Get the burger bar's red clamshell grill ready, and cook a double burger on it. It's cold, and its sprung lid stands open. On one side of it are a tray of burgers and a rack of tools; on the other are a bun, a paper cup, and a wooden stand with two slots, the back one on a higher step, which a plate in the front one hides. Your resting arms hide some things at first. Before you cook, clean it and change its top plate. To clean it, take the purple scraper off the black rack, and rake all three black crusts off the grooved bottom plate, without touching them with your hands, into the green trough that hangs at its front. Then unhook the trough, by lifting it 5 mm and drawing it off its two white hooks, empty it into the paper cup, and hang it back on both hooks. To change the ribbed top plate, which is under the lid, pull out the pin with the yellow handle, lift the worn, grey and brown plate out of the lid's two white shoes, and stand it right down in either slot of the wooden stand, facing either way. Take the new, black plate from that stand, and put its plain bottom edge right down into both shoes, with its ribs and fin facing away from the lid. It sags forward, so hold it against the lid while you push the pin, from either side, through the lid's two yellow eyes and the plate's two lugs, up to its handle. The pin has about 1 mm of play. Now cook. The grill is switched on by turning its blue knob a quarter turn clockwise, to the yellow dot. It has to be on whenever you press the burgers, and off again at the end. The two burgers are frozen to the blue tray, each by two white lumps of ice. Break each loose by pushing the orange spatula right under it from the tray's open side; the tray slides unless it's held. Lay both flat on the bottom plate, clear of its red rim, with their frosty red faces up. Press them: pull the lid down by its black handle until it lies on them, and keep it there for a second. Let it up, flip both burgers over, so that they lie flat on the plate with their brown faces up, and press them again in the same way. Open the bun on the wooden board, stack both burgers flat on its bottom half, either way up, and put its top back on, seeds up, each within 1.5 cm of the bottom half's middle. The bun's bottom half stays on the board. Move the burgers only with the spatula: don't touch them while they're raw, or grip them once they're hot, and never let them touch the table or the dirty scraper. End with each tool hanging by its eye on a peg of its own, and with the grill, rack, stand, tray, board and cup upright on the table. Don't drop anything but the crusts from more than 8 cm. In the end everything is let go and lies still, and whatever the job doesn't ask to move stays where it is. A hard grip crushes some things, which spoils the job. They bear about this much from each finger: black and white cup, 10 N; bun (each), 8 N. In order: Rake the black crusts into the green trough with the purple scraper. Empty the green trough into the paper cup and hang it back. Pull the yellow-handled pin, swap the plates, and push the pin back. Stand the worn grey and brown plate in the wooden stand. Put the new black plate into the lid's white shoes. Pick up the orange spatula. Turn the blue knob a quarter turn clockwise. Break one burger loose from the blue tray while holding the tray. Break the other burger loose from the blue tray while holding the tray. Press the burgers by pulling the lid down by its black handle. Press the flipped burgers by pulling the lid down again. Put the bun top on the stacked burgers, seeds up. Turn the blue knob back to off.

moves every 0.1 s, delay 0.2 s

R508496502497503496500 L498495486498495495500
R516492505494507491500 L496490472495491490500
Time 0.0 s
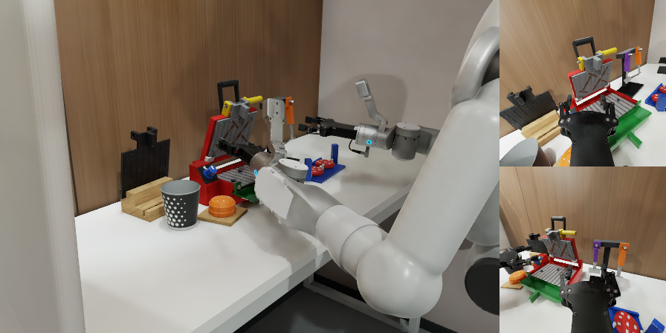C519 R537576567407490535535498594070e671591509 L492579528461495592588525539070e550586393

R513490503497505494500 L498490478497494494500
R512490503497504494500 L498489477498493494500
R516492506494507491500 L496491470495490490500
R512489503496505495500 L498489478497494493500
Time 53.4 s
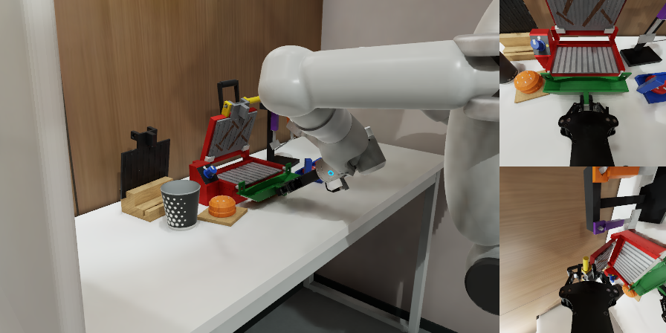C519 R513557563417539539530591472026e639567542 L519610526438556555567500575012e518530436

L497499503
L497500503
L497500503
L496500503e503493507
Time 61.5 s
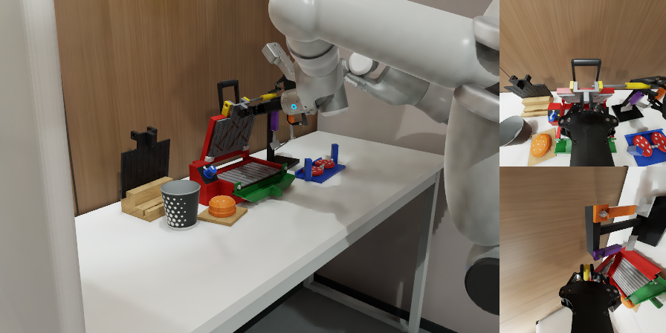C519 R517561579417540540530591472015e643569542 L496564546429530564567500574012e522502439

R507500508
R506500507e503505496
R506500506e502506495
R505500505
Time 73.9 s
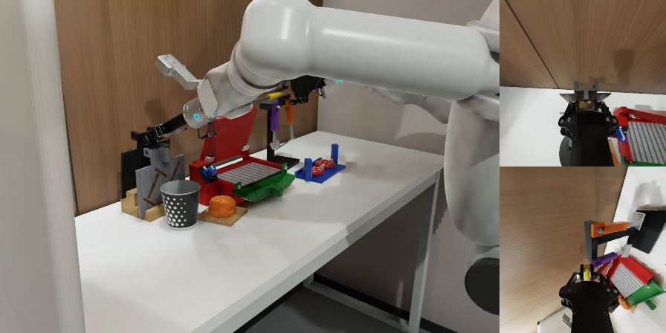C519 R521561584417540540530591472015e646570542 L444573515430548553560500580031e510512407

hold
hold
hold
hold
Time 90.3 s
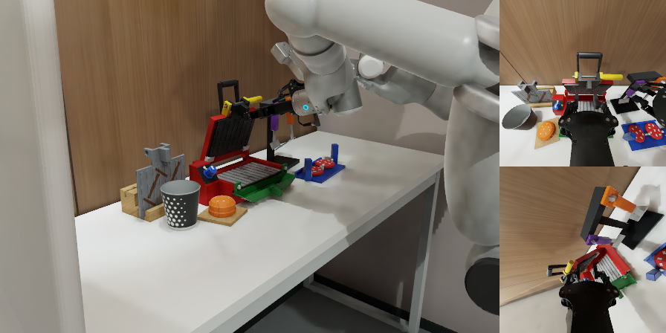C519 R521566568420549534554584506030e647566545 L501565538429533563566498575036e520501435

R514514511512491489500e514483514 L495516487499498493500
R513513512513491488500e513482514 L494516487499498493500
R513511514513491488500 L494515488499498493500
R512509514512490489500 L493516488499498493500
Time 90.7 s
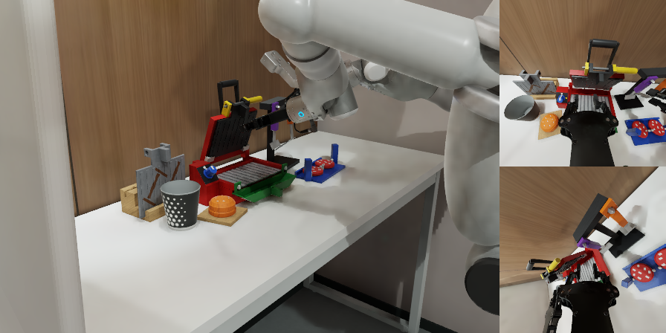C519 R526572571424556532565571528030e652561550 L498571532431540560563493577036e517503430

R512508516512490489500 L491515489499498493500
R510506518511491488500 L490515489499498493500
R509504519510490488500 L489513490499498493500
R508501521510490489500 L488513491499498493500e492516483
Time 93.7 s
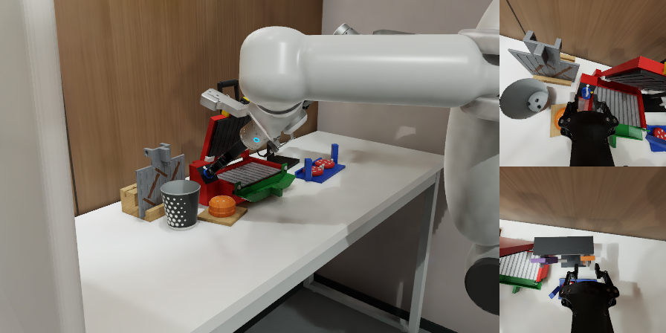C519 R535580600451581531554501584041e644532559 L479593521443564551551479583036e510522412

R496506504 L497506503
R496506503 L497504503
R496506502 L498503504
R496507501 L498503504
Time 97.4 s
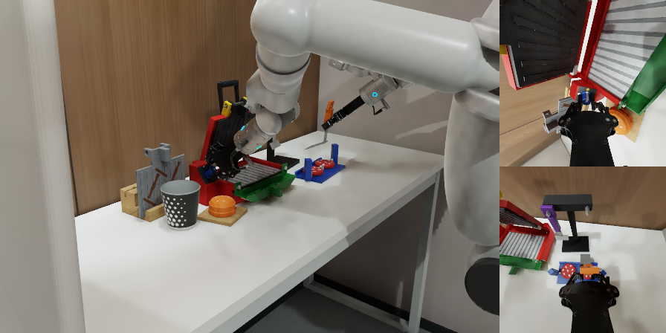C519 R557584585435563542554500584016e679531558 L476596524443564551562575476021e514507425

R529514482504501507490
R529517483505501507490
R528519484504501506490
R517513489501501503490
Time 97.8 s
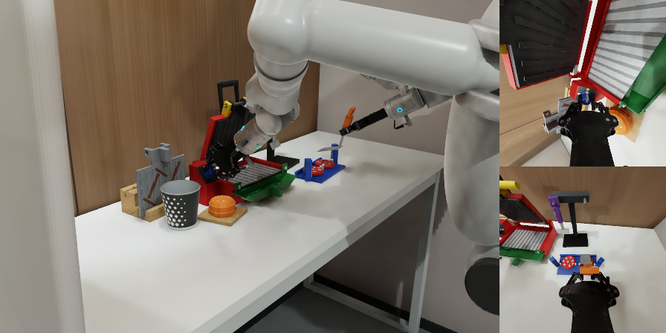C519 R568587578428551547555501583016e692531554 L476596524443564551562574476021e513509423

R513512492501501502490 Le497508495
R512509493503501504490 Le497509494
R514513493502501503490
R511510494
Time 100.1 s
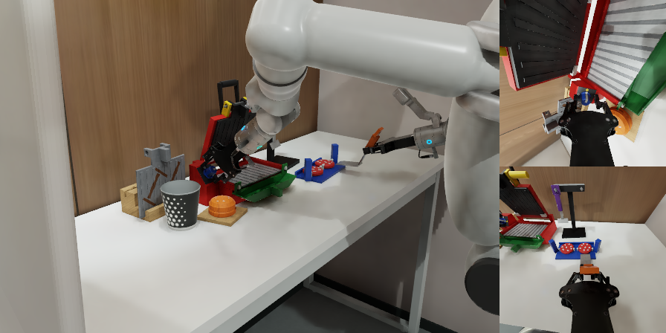C519 R582597571424537553557501582016e699531549 L477596524443564551563574476041e513511421

L508490493
L517481486501499499500
L526481496506499494500
L530487508509499490500
L532493515511499488500
L532497517511498487500
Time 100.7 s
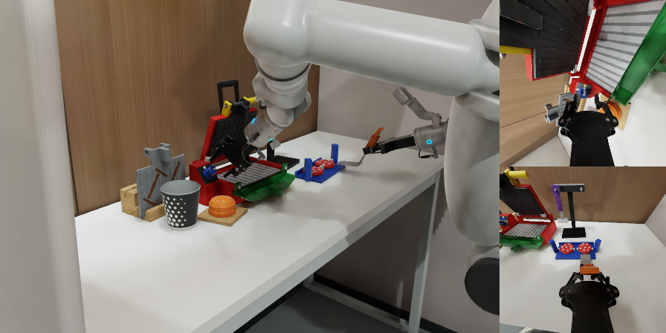C519 R582597571424537553557501582016e699531549 L485591522446565553567572480041e512509417

L522500511507499491500
L522499513508499491500
L527498516511498488500
L522499512508499491500
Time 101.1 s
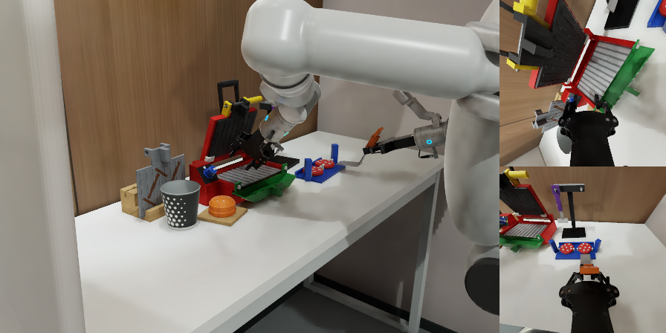C519 R582597571424537553557501582016e699531549 L496589528455565561578562490041e511513415

L522501511507499491500
L527501516510498489500
L524502513508499491500
L526504513507499490500
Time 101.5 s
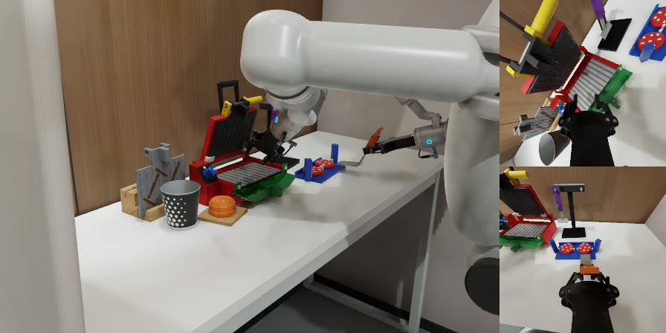C519 R582597571424537553557501582016e699531549 L505588533463563569586551500041e511518416

L529504516509498488500
L525505513507499491500
L525508513507499491500
L529509516509499489500
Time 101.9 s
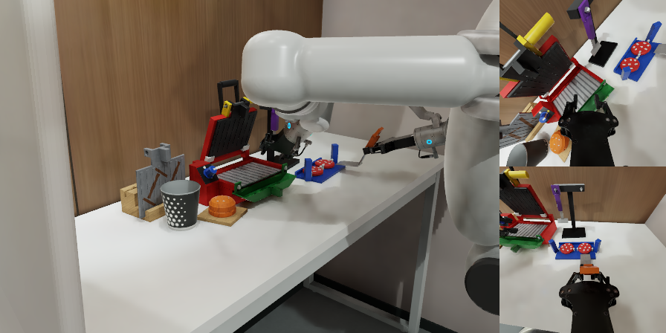C519 R582597571424537553557501582016e699531549 L516590539471559575593537507041e511524417

L525510513506499491500e503513511
L524510513506498491500e504513512
L526509515508498491500
L526512513507499491500
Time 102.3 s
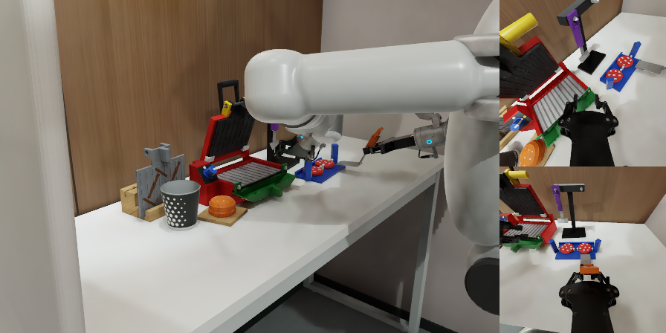C519 R582597571424537553557501582016e699531549 L526592545477554581597523512041e512530421

L514507507504499495500
L511505506503499496500
L512504508504499495500
L513505507504500495500
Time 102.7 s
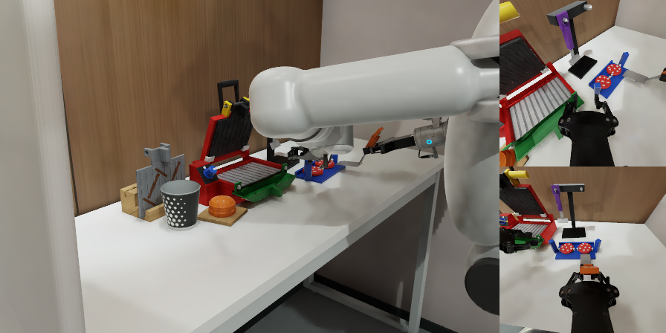C519 R582597571424537553557501582016e699531549 L534596549481549585598512515041e514536424

L510504506503500496500
L508503505502499497500
L507502505502499497500
L507502504502500498500
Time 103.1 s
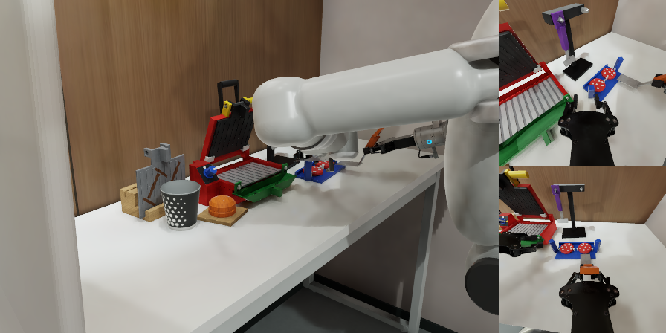C519 R582597571424537553557501582016e699531549 L538597551483546587599505516041e515539426

L506503504502500498500
L507503504502500497500
L505502502
L502500501
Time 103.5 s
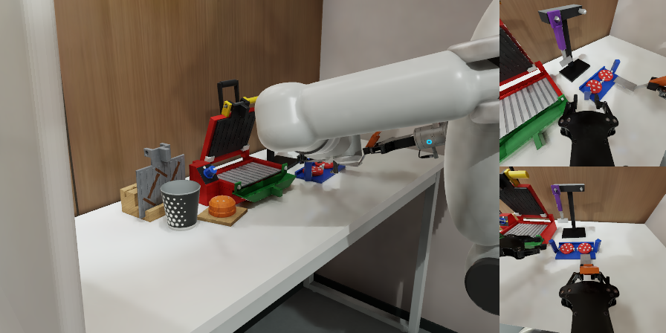C519 R582597571424537553557501582016e699531549 L541598553484544588599501517041e516541427

hold
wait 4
L499504508500499500492
L498506514500499500492
L499507513500500500494
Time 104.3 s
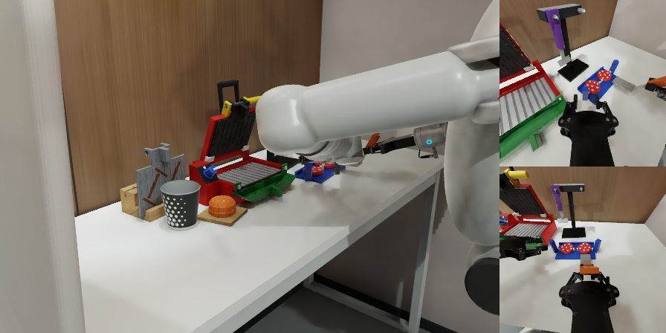C519 R582597571424537553557501582016e699531549 L541598554484544588598500517040e517542428

L498505508
L498504507
L499504507
L499504507
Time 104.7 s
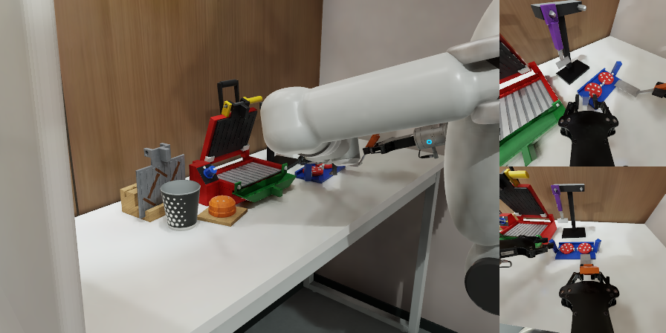C519 R582597571424537553557501582016e699531549 L541601558484544588598500518034e519544431

L499504506
L499503506
L499503506
L499502504
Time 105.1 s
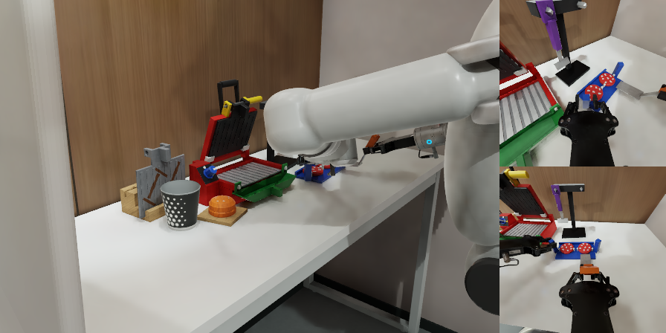C519 R582597571424537553557501582016e699531549 L540602561484544588598500518034e520544434

L500502501
hold
hold
hold
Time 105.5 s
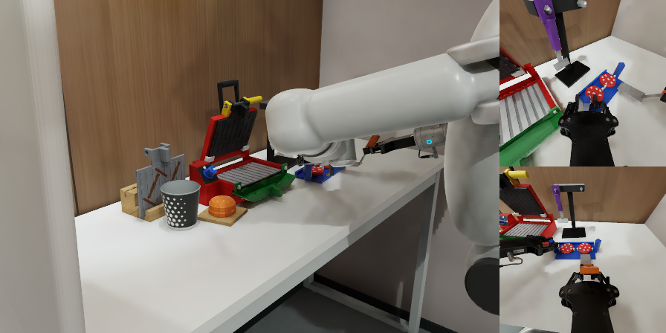C519 R582597571424537553557501582016e699531550 L540603563484544588598500518034e521545435

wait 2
R500506500 L500500500500500500467
R500513500 L500500500500500500467
R498513500 L500500500500500500480
R496509501 L500500500500500500484
R491504504 L500500500500500500484
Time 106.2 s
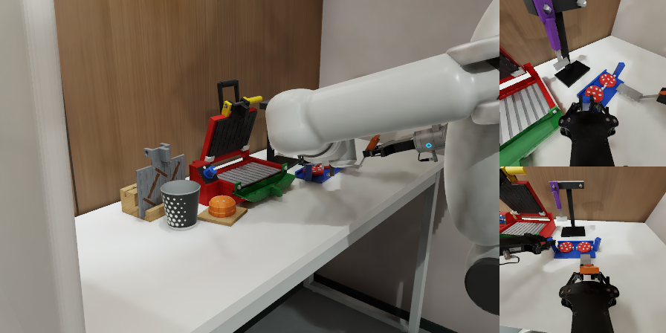C519 R582600571424537553558501582016e698532550 L540603562484544588598500518017e521545435

R488502506 L500500500500500500484
R487500507
R487500507
R487499508
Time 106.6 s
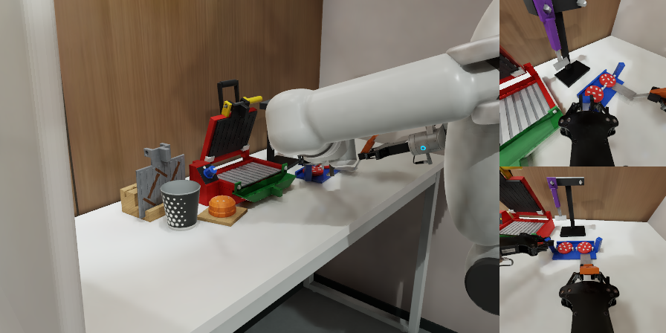C519 R579602573424537553558501582016e695534551 L540603563484544588598500518017e521545435

R487499509 L502500500
R488499507
R489499505
R491499504
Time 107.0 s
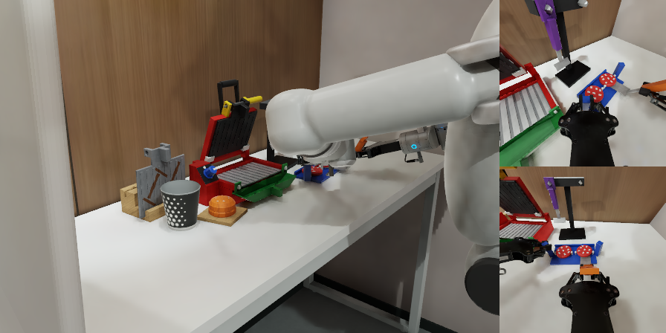C519 R574602577424537553558501582016e692535553 L540603563484544588598500518017e521545435

R494499503
R494499503
R493499503
R492499503
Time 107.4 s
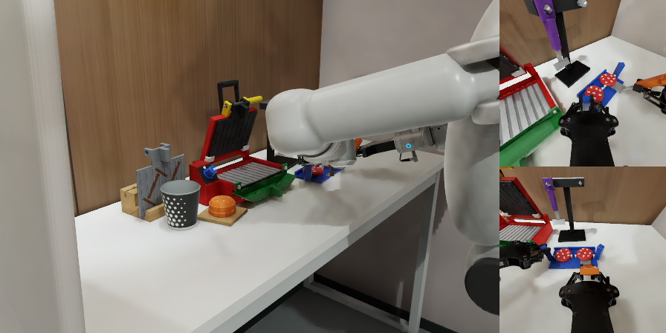C519 R572602578424537553558501582016e690536553 L540603563484544588598500518017e521545435

R492499503
R495499502
R498499500
hold
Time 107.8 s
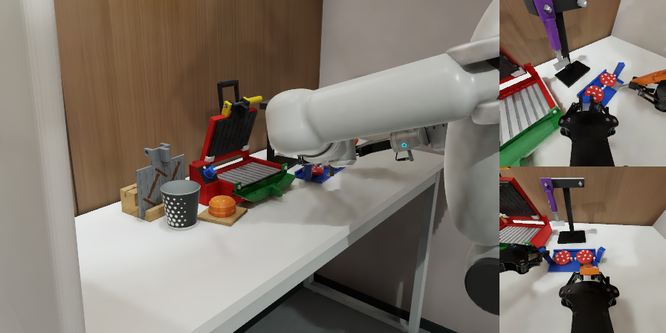C519 R570602580424537553558501582016e689537554 L540603563484544588598500518017e521545435

hold
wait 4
R502491498502500503490 L500500500500500500517
R506483496503500506490 L500500500500500500517
R497481490502500504490 L501496493500500500514
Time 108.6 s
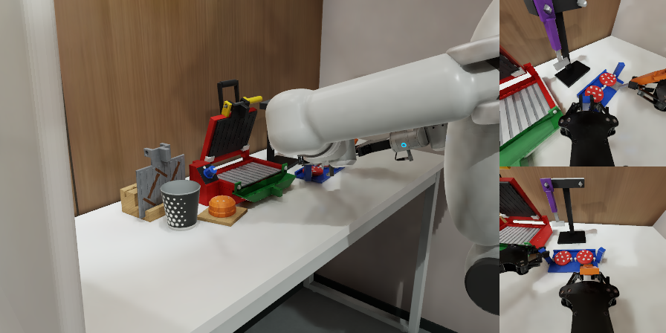C519 R569601580423536553557501582016e689537554 L540603563484544589598500518017e521545434

R486481484501500502490 L502493486
R485483486 L499494489
R483486486 L499495489
R478486484500499499490 L500494486
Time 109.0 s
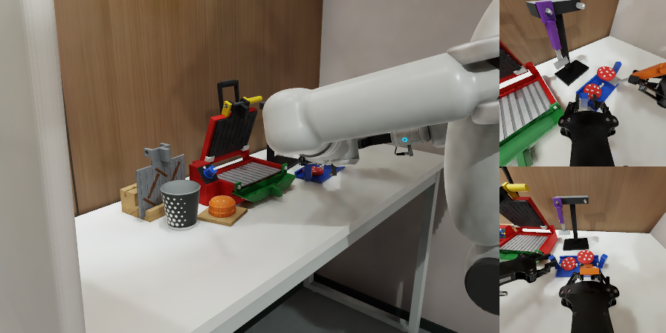C519 R567594576422531554557502582016e688537554 L541601559485544589599499517032e519544432

R474484481 L499494486
R475484482500499500490 L497494485
R473485480 L495494483501500501500
R474485481499499500490 L494495484
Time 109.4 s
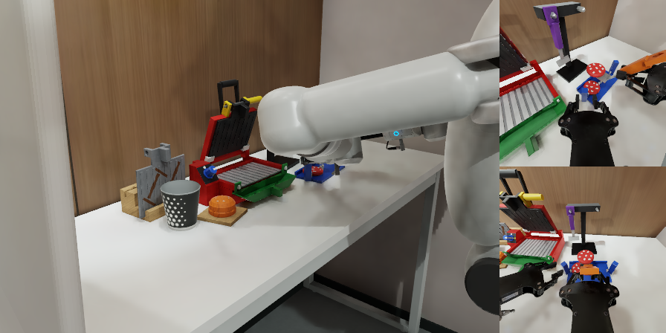C519 R559588570422532554557501582016e682539556 L542599554485544589599499517032e517543428

R475486480 L493495482
R473486479 L492494479501500501500
R474488480500499500490 L491495480
R475488481 L492496480501500500500
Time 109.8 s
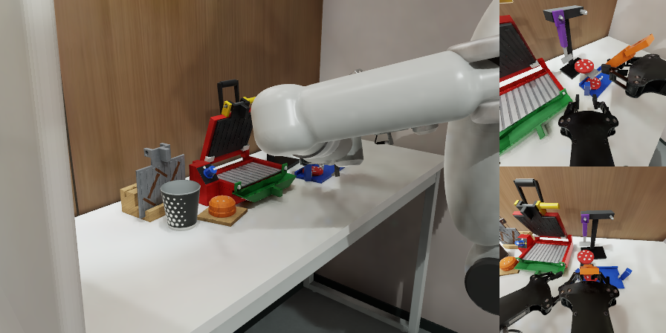C519 R548583562422533553556501583016e671542558 L540597547485543589599500516032e515541421

R474487480500500499490 L492494479
R475488480 L492495479501500501500
R474488481e471512494 L492495480
R473490480e469513492 L492496479502500500500
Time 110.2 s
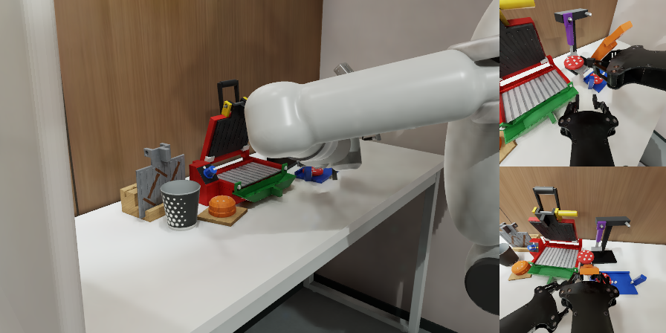C519 R538578554422534552556501583016e658545558 L538595539486542590599500516032e512539412

R475492479499500500490 L492495480
R476500482499499499490 L491495476
R475505485499500499490 L490493472501500501500
R482518493 L489494473
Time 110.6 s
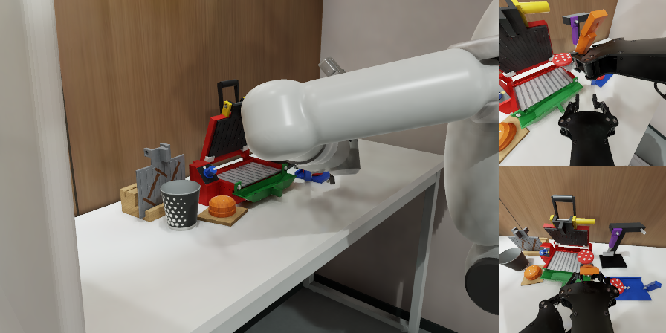C519 R527575546422534552556501583016e646548555 L535593530486540590599499515032e511537403

R490524498499500499490 L491496478501500500500
R496526502 L493495483
R497517501499500498490 L494497487
R498512501498500496490e499508496 L495497489501500501500
